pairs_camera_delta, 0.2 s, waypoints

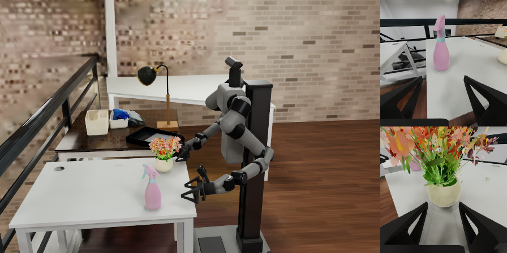R -99 180 1970, -62 44 -65, -77 -20 60, 67. L -21 283 1547, -97 13 20, 15 -33 93, 89. Base. Camera 887, 0 -94 -34

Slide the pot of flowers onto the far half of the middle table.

R: position x=-14 y=+7 z=-10 rotation rx=+0.4 ry=+1.7 rz=+1.7 grip=-6 | L: position x=-10 y=-4 z=+0 rotation rx=+0.2 ry=-0.2 rz=+1.1 grip=-1
